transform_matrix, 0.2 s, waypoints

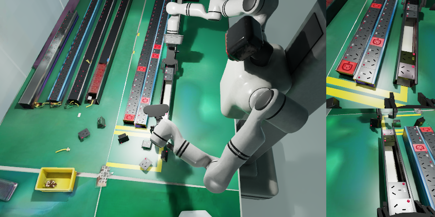R 322 -262 70, 1 57 -82, 100 -1 0, 61. L 328 101 87, 8 -50 -86, -98 -20 2, 55. Camera 262 546 1014, 6 -51 -86, -99 -11 0
right matrix: 0.011 1.000 0.005 0.322 0.819 -0.012 0.573 -0.262 0.573 -0.002 -0.819 0.070; gripper: 0.061
left matrix: 0.179 -0.980 0.081 0.328 -0.841 -0.195 -0.504 0.101 0.510 0.022 -0.860 0.087; gripper: 0.055

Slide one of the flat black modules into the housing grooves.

right matrix: 0.012 1.000 0.005 0.322 0.819 -0.013 0.573 -0.262 0.573 -0.003 -0.819 0.070; gripper: 0.021
left matrix: 0.273 -0.954 0.121 0.332 -0.835 -0.298 -0.462 0.132 0.477 0.025 -0.878 0.083; gripper: 0.061
